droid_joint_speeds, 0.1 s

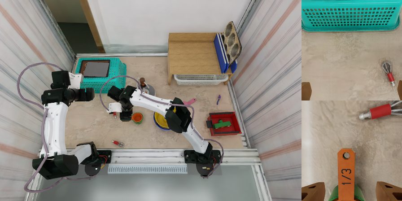R joints 62 129 116 -65 -5 -32, 224 130 84, 2 21 -98, 100 7 3, 47. L joints 9 63 70 -63 6 8, 272 331 239, 56 0 -83, 0 -100 0, 82. Camera -168 -28 960, 48 1 -88, 0 -100 -1

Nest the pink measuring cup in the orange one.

[-0.15, -0.21, 0.17, -0.45, 0.00, 0.10, 0.22, 0.00, 0.00, 0.00, 0.00, 0.00, 0.00, 0.11]
